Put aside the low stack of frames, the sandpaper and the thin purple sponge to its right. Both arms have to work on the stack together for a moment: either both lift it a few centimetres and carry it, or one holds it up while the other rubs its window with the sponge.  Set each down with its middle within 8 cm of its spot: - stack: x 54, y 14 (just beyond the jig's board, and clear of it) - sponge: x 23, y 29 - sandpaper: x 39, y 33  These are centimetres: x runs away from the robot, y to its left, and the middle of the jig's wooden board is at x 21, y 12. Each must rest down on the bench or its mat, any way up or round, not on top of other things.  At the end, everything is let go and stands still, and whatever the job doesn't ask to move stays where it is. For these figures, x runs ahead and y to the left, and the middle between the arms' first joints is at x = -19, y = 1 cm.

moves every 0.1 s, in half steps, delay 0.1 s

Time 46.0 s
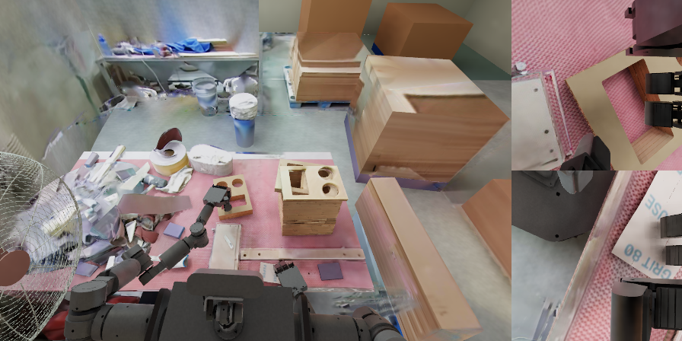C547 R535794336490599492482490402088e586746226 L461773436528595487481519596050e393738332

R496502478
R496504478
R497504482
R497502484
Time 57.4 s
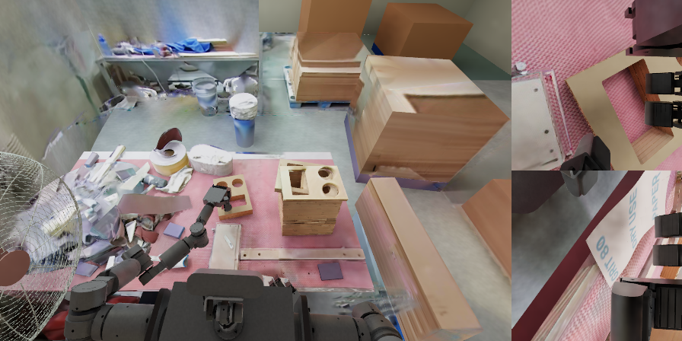C547 R530799328470581550510554417072e592752238 L461773436528595487481519596050e393738332

R500510512500500500495
R500502524500500500495
R501502530
R501502530
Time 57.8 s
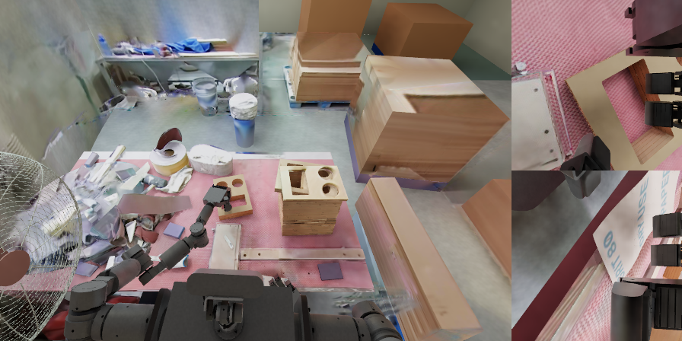C547 R531801332470581550510555417066e592754241 L461773436528595487481519596050e393738332

R501502528
R500492512500500500487
R498484498500500500487
R497482492500500500490
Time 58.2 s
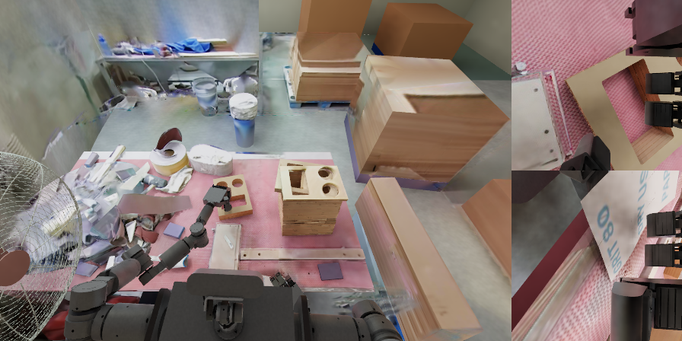C547 R531800336471581550509555417051e592755243 L461773436528595487481519596050e393738332

R495480495500500500487
R495486497500500500482
R496494499500500500483
R495496497500500500481
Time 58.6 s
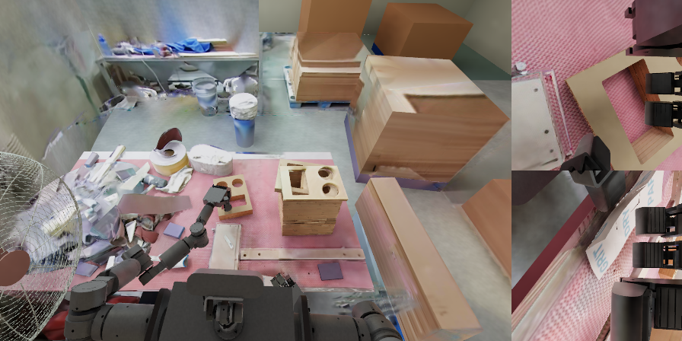C547 R530797335470581550509555417018e592753240 L461773436528595487481519596050e393738332

R497496494500500500483
R499486496
R500476500
R500472500
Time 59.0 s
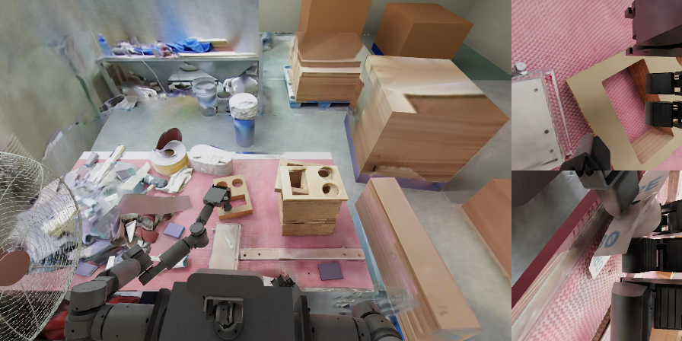C547 R530794334470581550509555417000e592752239 L461773436528595487481519596050e393738332

R500472498
R500472498
R500472500
R500484500
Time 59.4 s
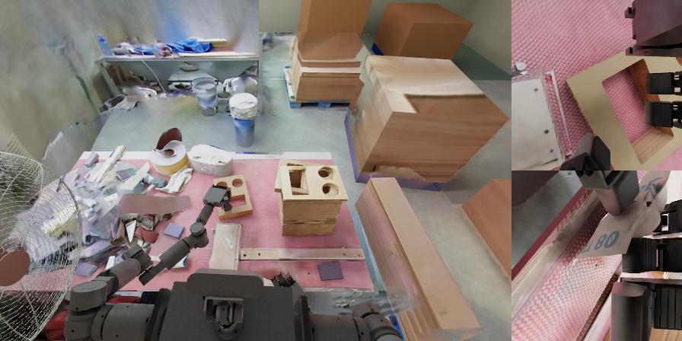C547 R529788334470581550509555417000e594750235 L461773436528595487481519596051e393738332

R500486500496500501500
R501478504492500499500
R501472506489500498500
R501474504489500498500
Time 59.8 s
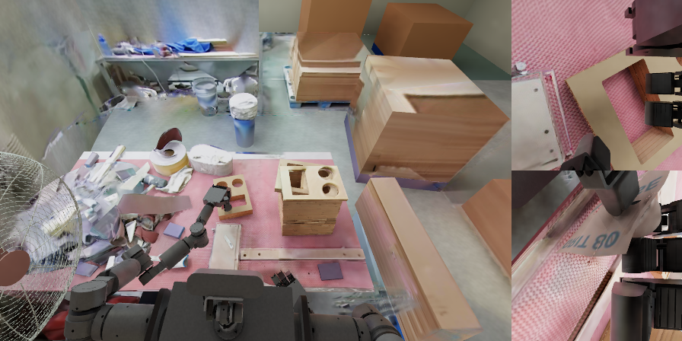C547 R529783335470584546509550414000e597748233 L461773436528595487481519596051e393738332

R501474504492500499500
R501472504492500499500
R501472504489500498500
R500478502491500497500
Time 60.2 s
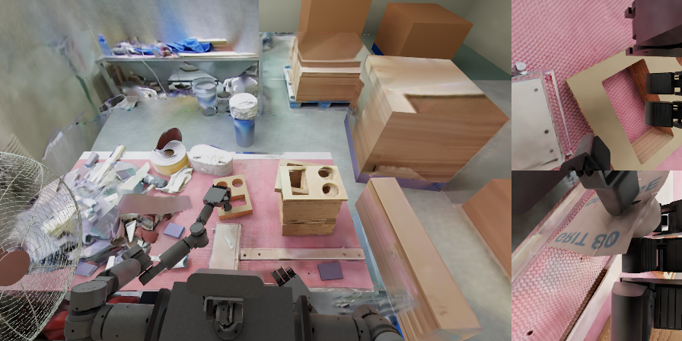C547 R529778336471586541510545411000e600747231 L461773436528595487481519596051e393738332

R500490500
hold
hold
hold
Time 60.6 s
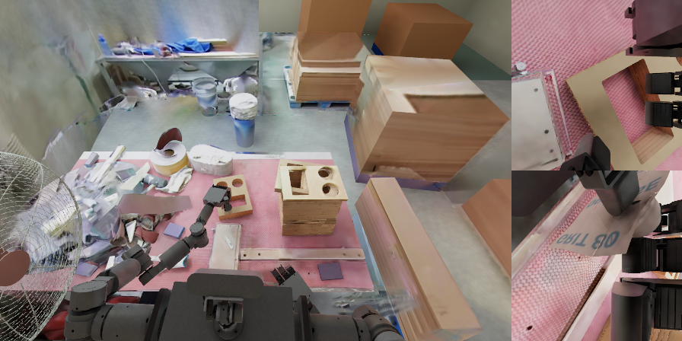C547 R529776336472588539510543410000e602746231 L461773436528595487481519596051e393738332

R495500509496502503500e497506507
R485504531491504508500e490520524
R471504556484504513500e481534546
R458500574476504516500e477544565
R447494580475502519500e475546577
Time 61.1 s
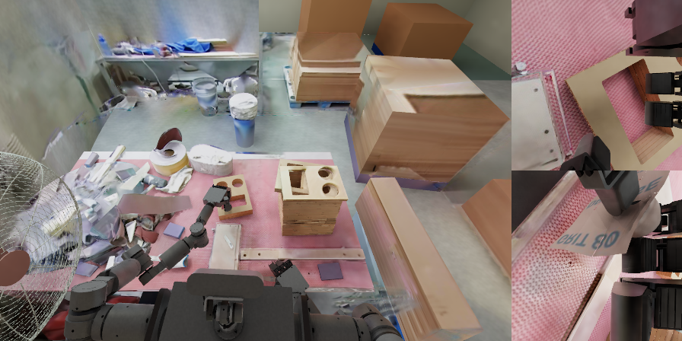C547 R525776344466589531505534406000e600751237 L461773436528595487481519596051e393738332

R439486573475500519500e474542584
R441482561476498516500e475534579
R451482545482496513500e481524564
R468488528489498508500e487514541
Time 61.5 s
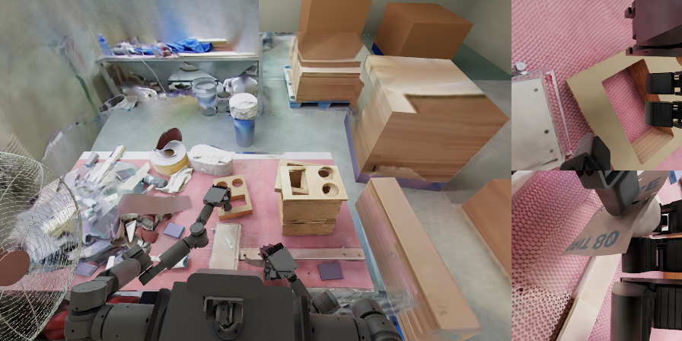C547 R513774358454588514502517401000e595758252 L461773436528595487481519596051e393738332

R488494510e494504515
hold
hold
hold
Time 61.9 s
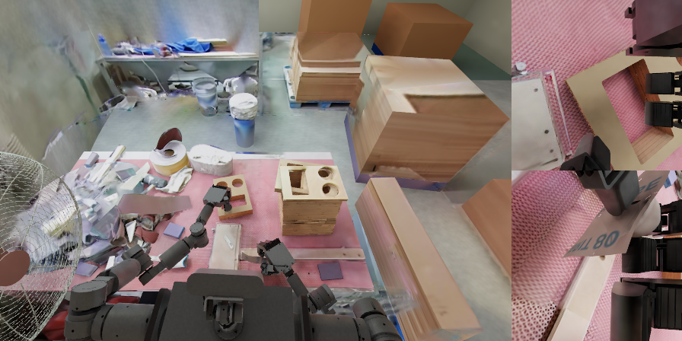C547 R510773360452587511502514401000e593760257 L461773436528595487481519596051e393738332

hold
L503502491502500500500e495506495
L514504463509504503500e481516485
L528506424517508503500e463526472
L545504383522516500500e447534460
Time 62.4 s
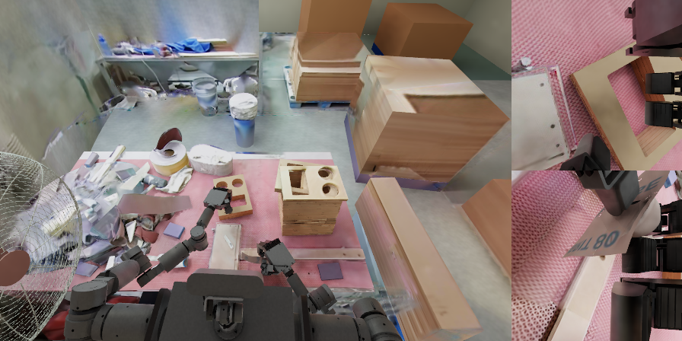C547 R510773360452587511502514401000e593760257 L463773430528596491483515597051e390740330

L560496342525524494500e437534452
L568484304524530484500e432530447
L562470282518532473500e434524446
L549458287511532468500e441518451
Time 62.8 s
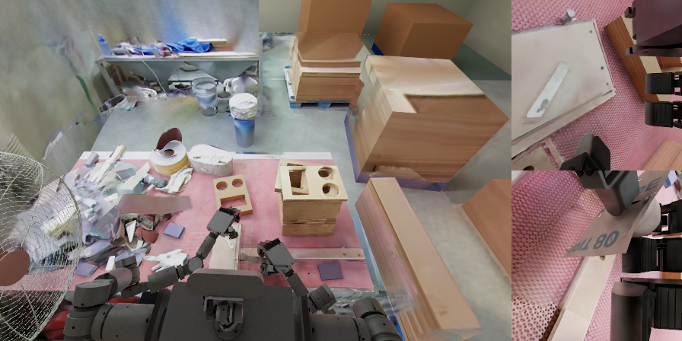C547 R510773360452587511502514401000e593760257 L477770394537593501501498600051e378746320

L530456322505528471500e453510461
L514470390503516481500e472504476
L503488459501506494500e490502491
L501498494
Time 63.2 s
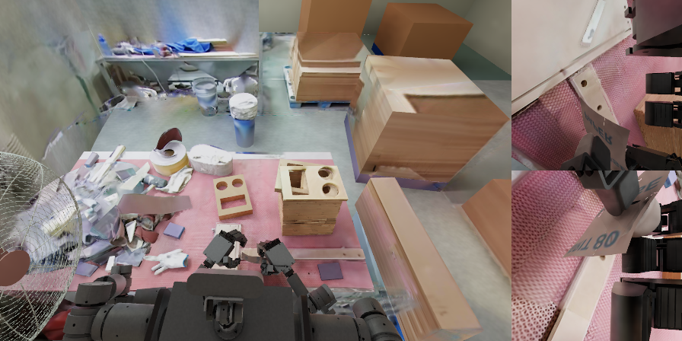C547 R510773360452587511502514401000e593760257 L483763363553585497517493598051e369749313

hold
hold
hold
L508506497500500500523
L513514494500500500523
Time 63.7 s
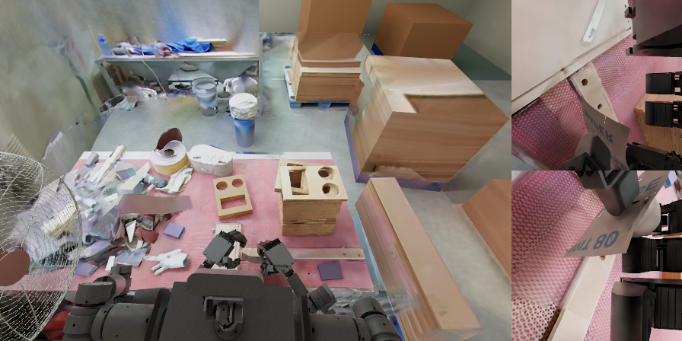C547 R510773360452587511502514401000e593760257 L483763363553585497517493598061e369749313

L515514491500500500510
L515514491
L513512494
L511510496
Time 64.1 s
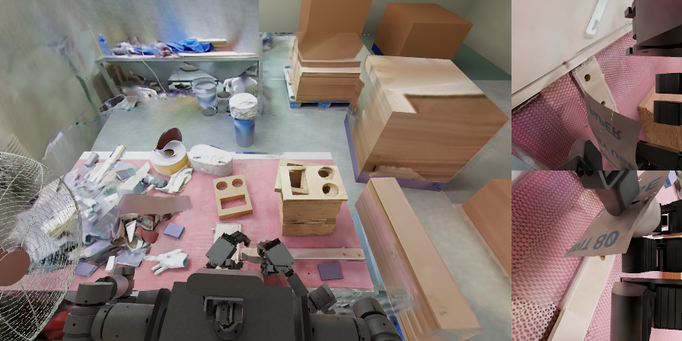C547 R510773360452587511502514401000e593760257 L486766362553585497517493598070e372750312

L510510498500500500495
L508510499500500500495
L508508499
L508508499
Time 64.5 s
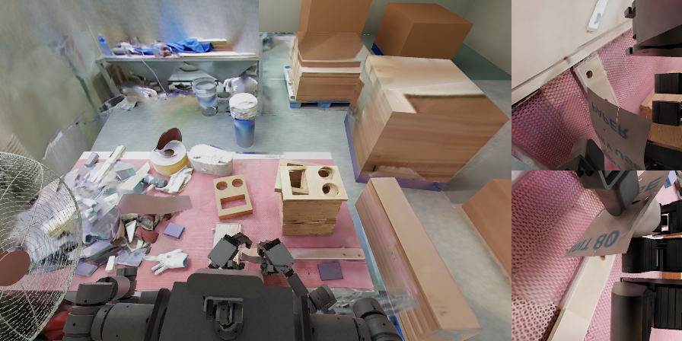C547 R510773360452587511502514401000e593760257 L488768361553585497517493598066e374751311

L508506499
L508506499
L506506499
L504504499
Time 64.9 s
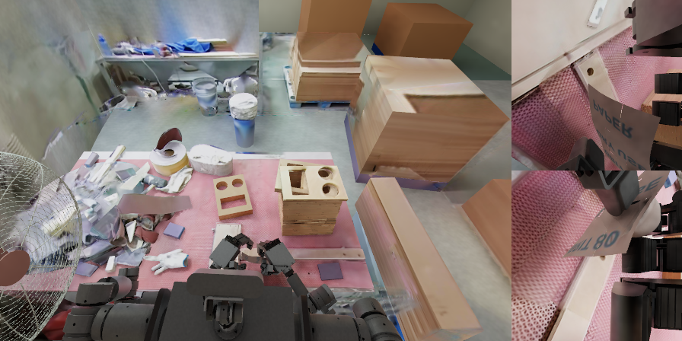C547 R510773360452587511502514401000e593760257 L489769361553585497517493598066e376751311

L504504501
L504504501
L504504499
L504504499
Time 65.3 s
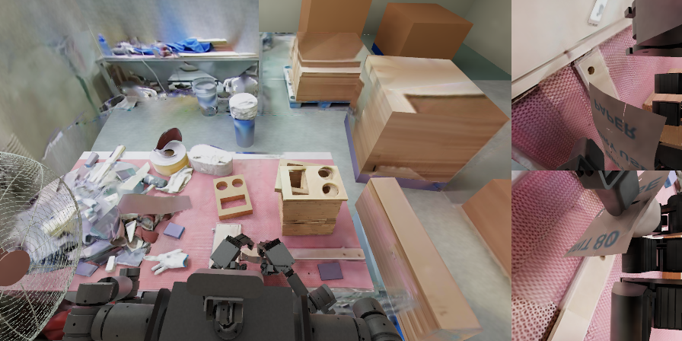C547 R510773360452587511502514401000e593760257 L490770361553585497517493598066e376751311

L504502499
L504502499
L502502502500500500472
L503502504500500500472
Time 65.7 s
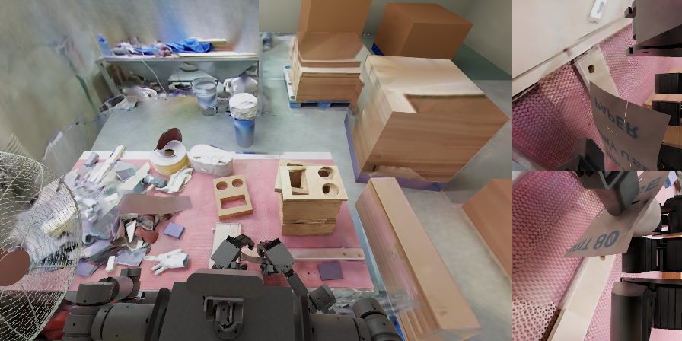C547 R510773360452587511502514401000e593760257 L491771361553585497517493598047e377751311

L503502504500500500511
L502502502
L503502504
L503502504
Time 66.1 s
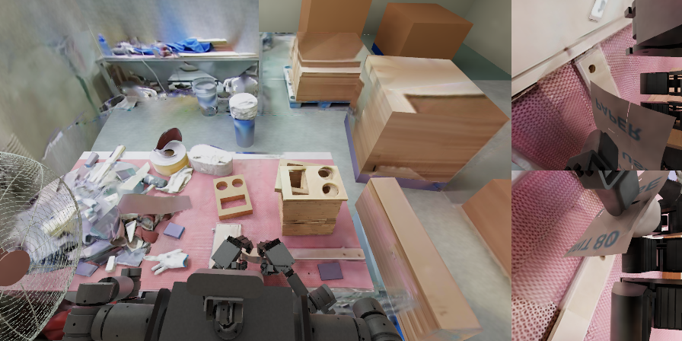C547 R510773360452587511502514401000e593760257 L491772362553585496517494598036e378751311

L503502504
hold
L500500500500500500462
L500500500500500498462
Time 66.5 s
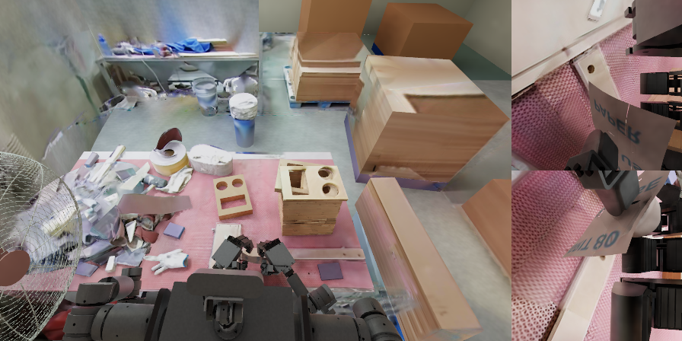C547 R510773360452587511502514401000e593760257 L491772362553585496517493598018e378751312

hold
hold
hold
hold
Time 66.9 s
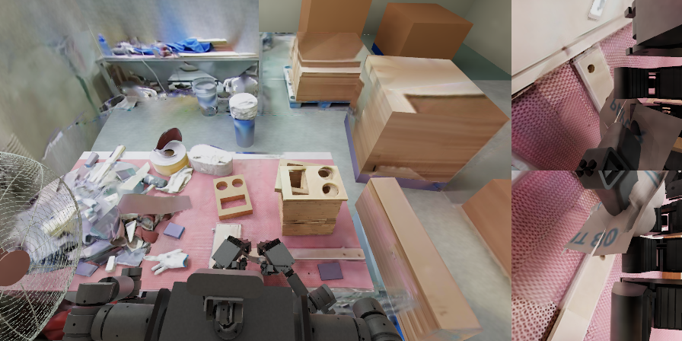C547 R510773360452587511502514401000e593760257 L491772362553585496517494598000e378751312

hold
hold
hold
R500500500500500500540
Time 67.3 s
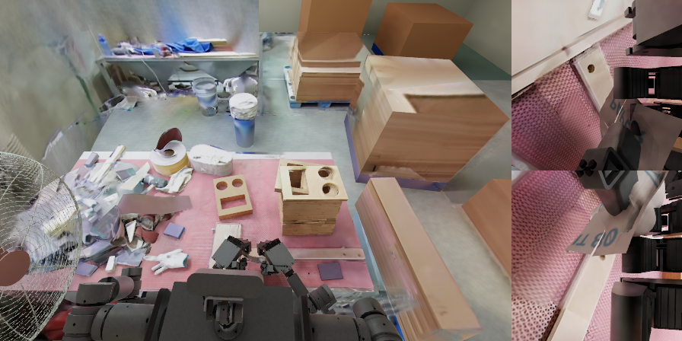C547 R510773360452587511502514401000e593760257 L491772362553585496517494598000e378751312

R500500500500500500540
R500500500500500500531
R500500500500500500512
R500500500500500500506
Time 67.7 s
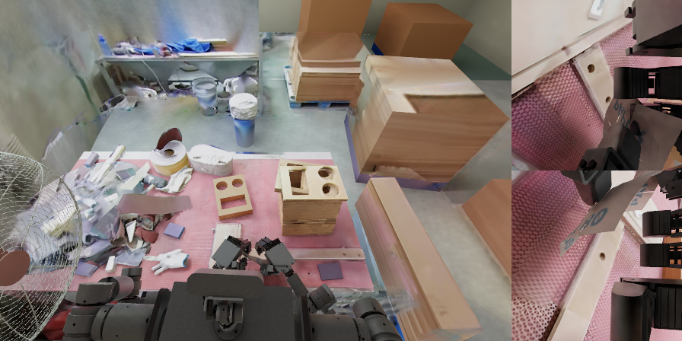C547 R510773360452587511502514401044e593760257 L491772362553585496517494598000e378751312

hold
hold
hold
R510492500500500500540 L494492501
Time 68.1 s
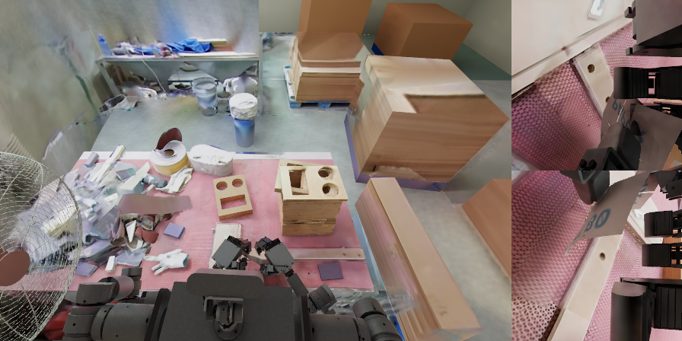C547 R510773360452587511502514401047e594760257 L491772362553585496517494598000e378751312

R518484501500500500540 L486486502
R520482499500500498535 L480484503
R520482499500500498519 L480484503
R520480499500500500509 L482484503
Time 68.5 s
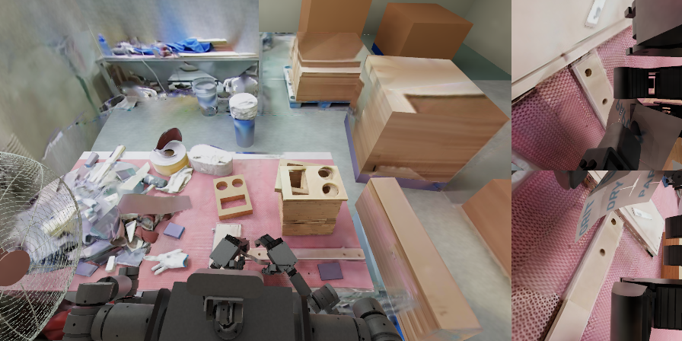C547 R514770360453588511503514401098e597759257 L489769362553585497517493598000e375750312

R520482499 L482484503
R522482498 L480484503
R516486499 L486490502
R506494499 L494496503
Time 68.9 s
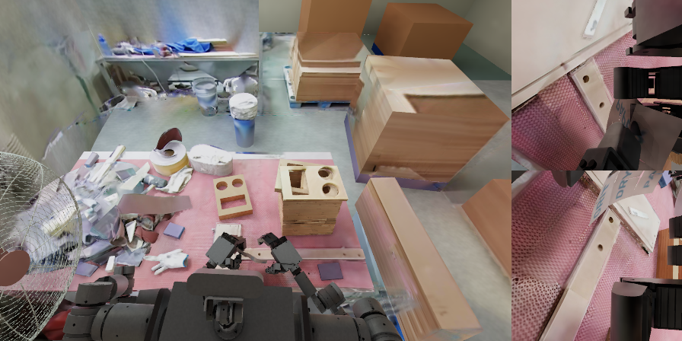C547 R518766360453587511503514401102e601759257 L485765363553585497517493598000e371749313

hold
hold
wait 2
L475498535503494504500e489494506
L413486620511480506500e460474525
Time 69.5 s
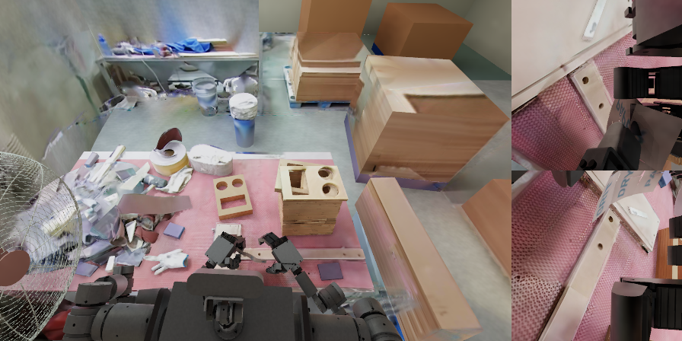C547 R518765360453587511503514401102e602759257 L484765365553585497517493598000e369748314

L338452706520464509500e426450541
L291408739526456510500e412432545
L300380705527460505500e419430536
L359402628519474505500e445450522
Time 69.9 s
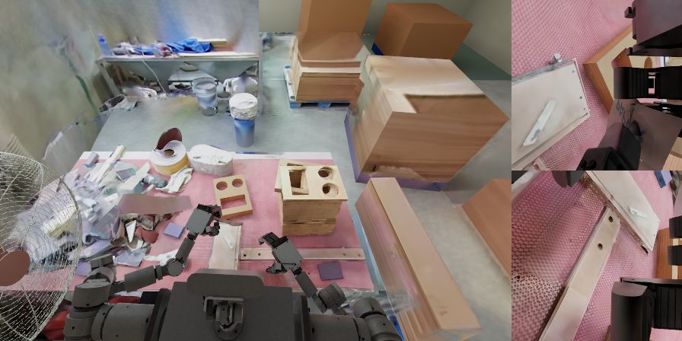C547 R518765360453587511503514401102e602759257 L450751405546586523492478597000e357739320

L443456546509490503500e477478508
L491492508
hold
hold
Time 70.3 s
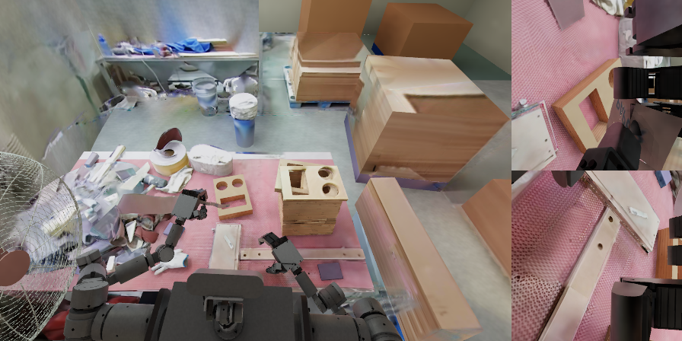C547 R518765360453587511503514401102e602759257 L438742416543585532485472595000e351734323

hold
L483520519495496505500e500498502
L442564565483486521500e504494510
L394604603473476533500e507488519
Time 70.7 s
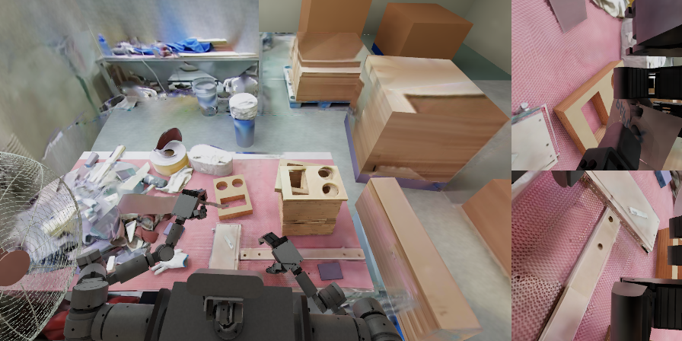C547 R518765360453587511503514401102e602759257 L432749422535589529482476596000e351733324

L365614610467472532500e508486523
L367596590468476526500e508486521
L411556552478486514500e504490513
L465518518493494505500e501496506
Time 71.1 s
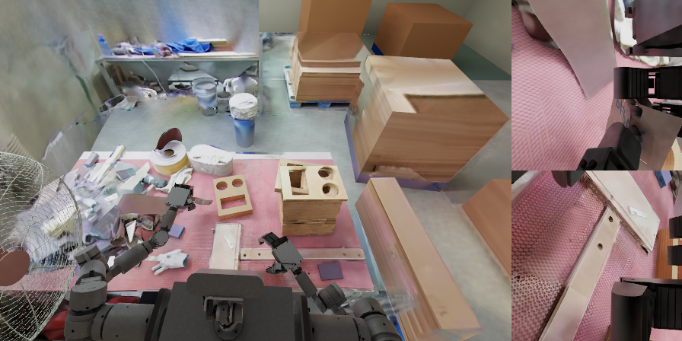C547 R518765360453587511503514401102e602759257 L406769440513598512469492595000e352731327

L494502503
hold
hold
hold
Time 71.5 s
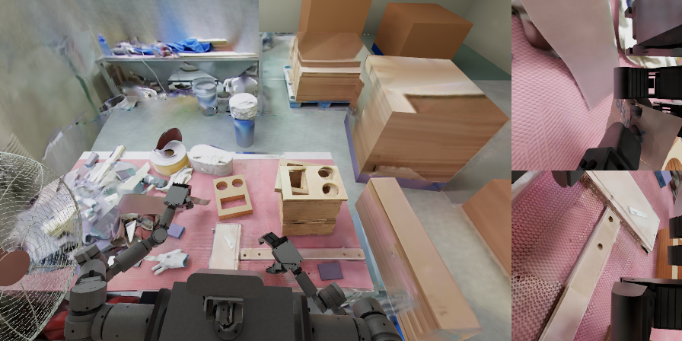C547 R518765360453587511503514401102e602759257 L406769440512599512469492595000e353731328

hold
L500512498
L499524494
L497528492
L497528492
L497528492
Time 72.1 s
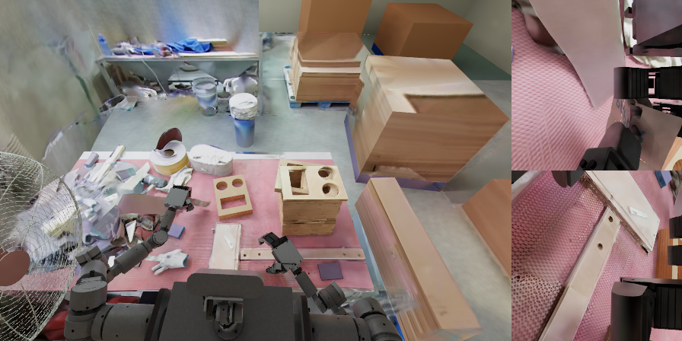C547 R518765360453587511503514401102e602759257 L406773439513598512469492595000e353732327

L499528492
L499528492
L499518494
L496516489
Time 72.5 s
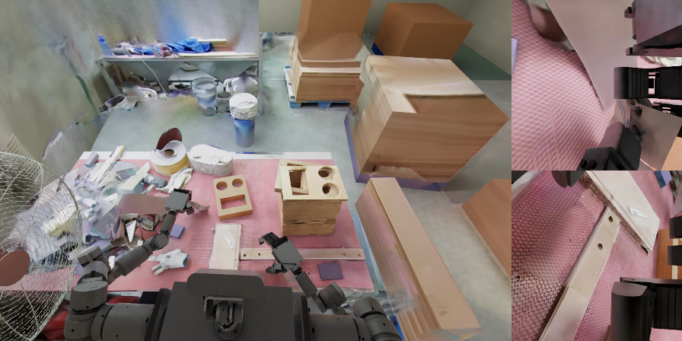C547 R518765360453587511503514401102e602759257 L405778438513598512469492595000e354733326

L495520483
L495522481
L495522483
L495522483
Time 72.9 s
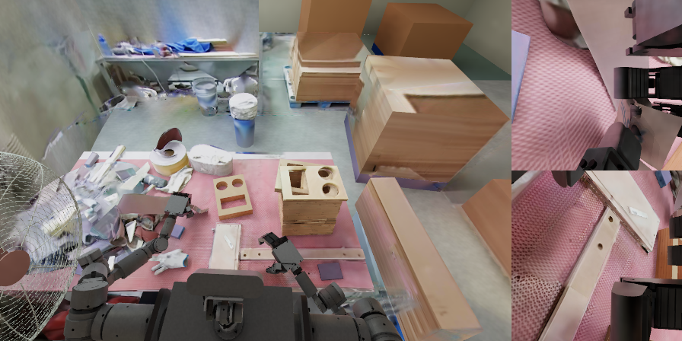C547 R518765360453587511503514401102e602759257 L405782435513598512469492595000e353734324

L497516484
L495516483
L495518481
L494520479
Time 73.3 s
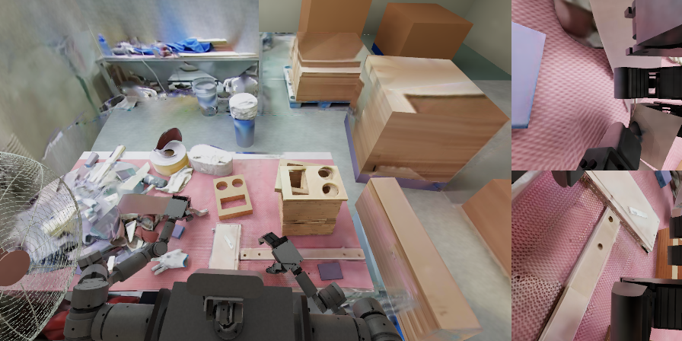C547 R518765360453587511503514401102e602759257 L403787431513598512468492595000e352735322

L494520479
L494520479
L495512485
L496514487
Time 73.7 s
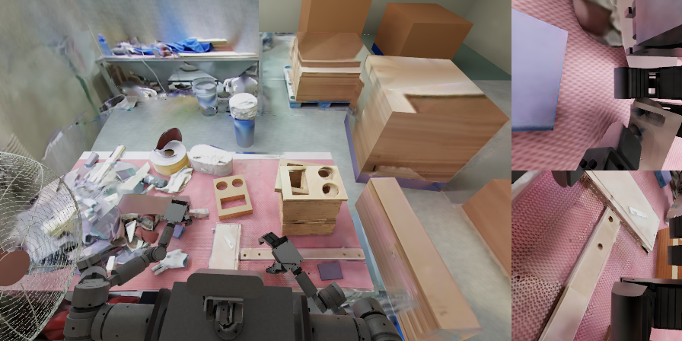C547 R518765360453587511503514401102e602759257 L403790427512598512469492595000e351736320

L495520485
L497522482
L497518484
L497508492500500500540
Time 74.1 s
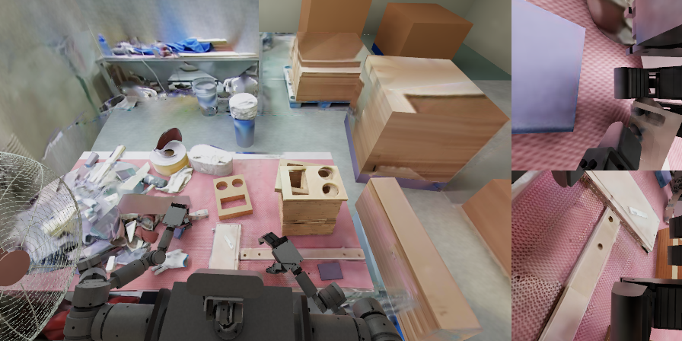C547 R518765360453587511503514401102e602759257 L402793424513598512469492595000e351737319

L498502498500500500540
L500500500500500500531
L500500500500500500512
L500500500500500500505
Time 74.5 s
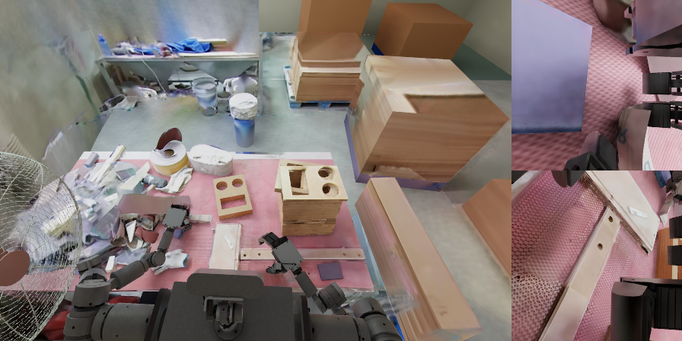C547 R518765360453587511503514401102e602759257 L402794423513598512469492595043e351737318

hold
hold
hold
L499488496500500500520
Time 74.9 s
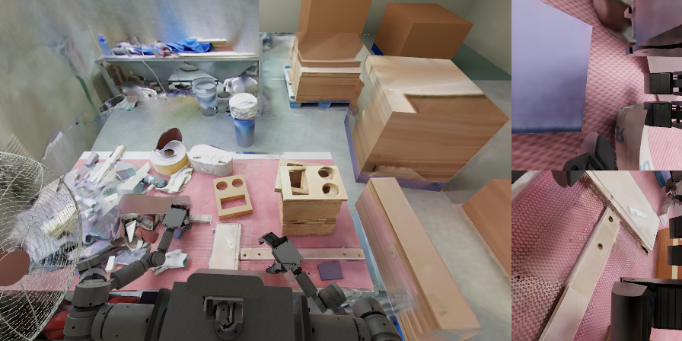C547 R518765360453587511503514401102e602759257 L402794423513598512469492595045e350737318

L499478494500500500520
L499474494500500498509
L497474492
L497472492
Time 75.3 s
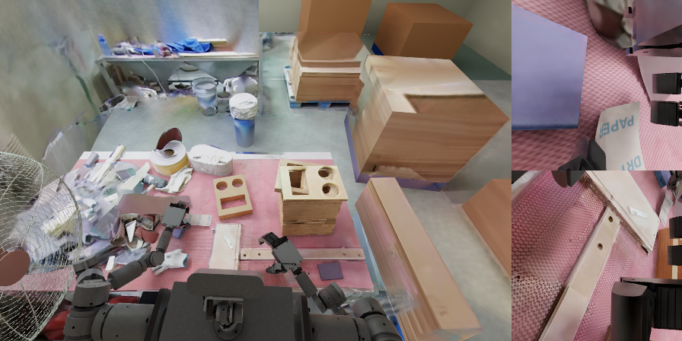C547 R518765360453587511503514401102e602759257 L402789422513598513469492595063e348736317

L499478494
L499480494498500500533
L499476494498500500533
L497472494500500500515
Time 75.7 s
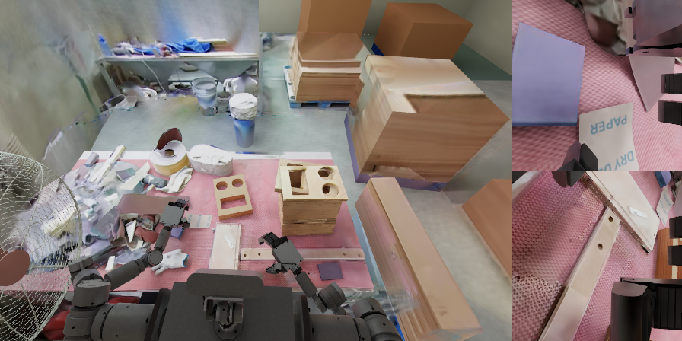C547 R518765360453587511503514401102e602759257 L401785421512599512469492595088e345734316

L497474492
L497474492
L499472492
L499472494
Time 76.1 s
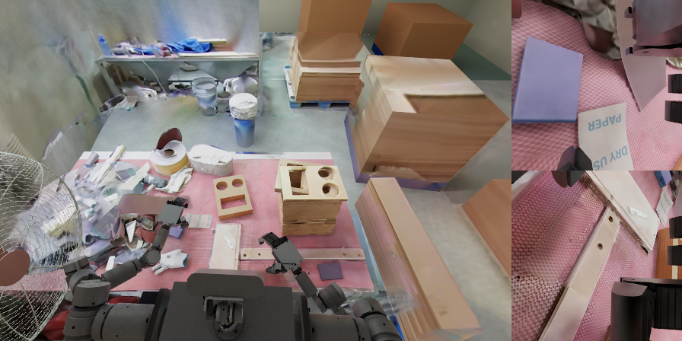C547 R518765360453587511503514401102e602759257 L401779419512599512469492595095e342732315

L499478494
L500490498
L500498500
hold
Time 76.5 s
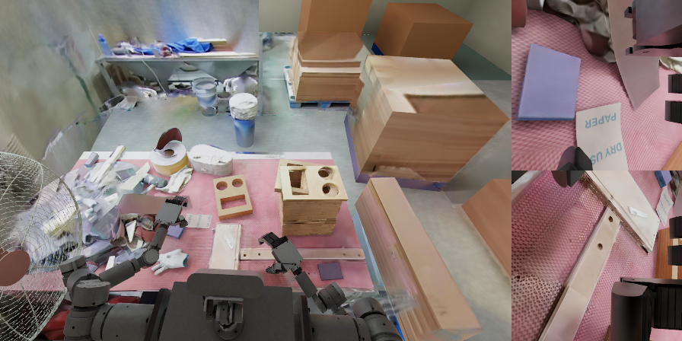C547 R518765360453587511503514401102e602759257 L401775418512599512469492595095e341731315

hold
R511506504e504498497
R540518509498508498500e507494485
R582536514495518495500e508486462
R618550514491524493500e511478447
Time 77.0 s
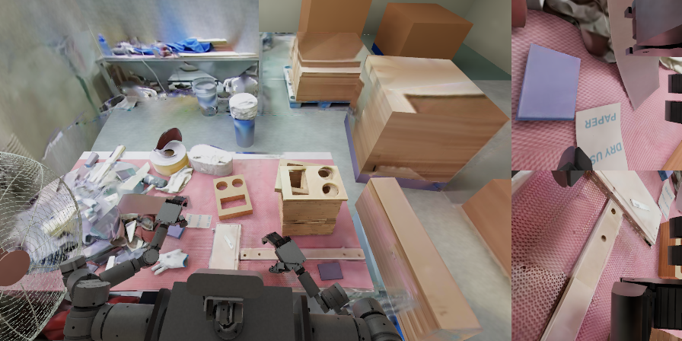C547 R527769361454588512497511401102e604757253 L401775418512599512469492595095e341731315

R645556508490528491500e516470438
R665558492491528485500e514464431
R673554477489526484500e516456428
R672544464490524479500e514452431
